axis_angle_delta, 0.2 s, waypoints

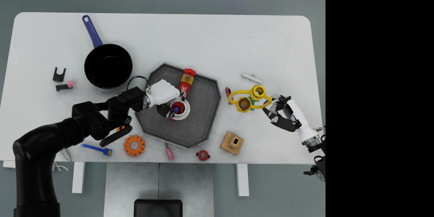R 407 -312 142, 22 94 26, 97 -23 0, 10, tips -54 122 195, -56 170 188, -64 128 153, -84 130 144, -104 131 134. L 426 -54 32, -38 -60 -71, 83 -56 3, 53, tips 39 116 194, 41 191 192, 56 131 159, 76 134 150, 96 137 141. Camera 181 -6 993, 24 0 -97, 2 -100 0

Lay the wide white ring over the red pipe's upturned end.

right position: 0.0 0.0 0.0; rotation: -0.25 0.64 -0.72 0.1; gripper: 0.0; thumb: 0.0 0.0 0.0; index: 0.0 -0.1 0.0
left position: 0.0 0.0 0.0; rotation: -1.00 -0.08 0.04 0.5; gripper: 7.1; thumb: 0.0 -0.6 0.0; index: -0.2 0.4 -0.2
